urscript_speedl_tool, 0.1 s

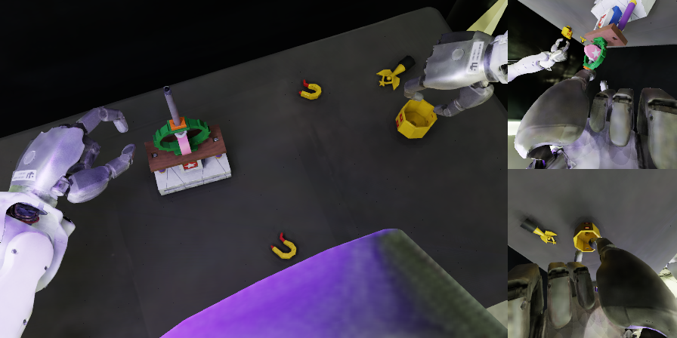R 308 700 412, 0 100 0, 75 0 -66, 25, tips -29 -79 199, -24 -109 196, -14 -76 99, 6 -79 90, 22 -88 79. L -186 601 295, 64 60 48, -41 -27 87, 21, tips -43 81 195, -39 108 194, -18 73 100, 1 74 93, 22 80 85. Camera 789, 0 93 38, 100 0 0

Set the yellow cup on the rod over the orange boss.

speedl(in_tool([-0.001, 0.002, 0.034, 0.00, 0.00, 0.00]), a=5) # right
rq_move(73) # right
set_thumb([-0.034, 0.093, 0.015]) # right
set_index([-0.046, -0.107, 0.019]) # right
set_middle([0.000, 0.000, 0.000]) # right
set_ring([0.000, 0.000, 0.000]) # right
set_little([0.000, 0.000, 0.000]) # right
speedl(in_tool([0.000, 0.000, 0.000, 0.00, 0.00, 0.00]), a=5) # left
rq_move(192) # left
set_thumb([0.000, 0.000, 0.000]) # left
set_index([0.000, 0.000, 0.000]) # left
set_middle([0.000, 0.000, 0.000]) # left
set_ring([0.000, 0.000, 0.000]) # left
set_little([0.000, 0.000, 0.000]) # left
